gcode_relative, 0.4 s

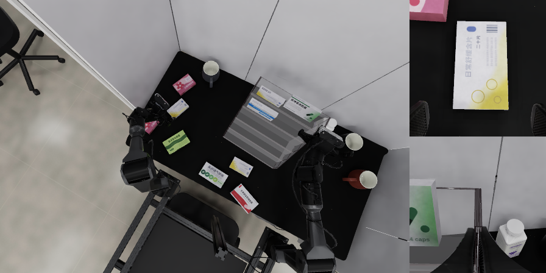R 477 -159 313, 90 -8 -42, -9 -100 0, 2. L 312 449 68, 48 -18 -86, -34 -94 0, 83. Camera 136 145 1065, 15 8 -98, 47 -88 0

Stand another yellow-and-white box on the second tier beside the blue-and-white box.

T1 G91 G1 X0.0 Y0.0 Z0.0 A0.0 B0.0 C0.0 S0.0
T2 G91 G1 X-0.5 Y-0.2 Z-0.2 A0.0 B0.0 C0.0 S81.7
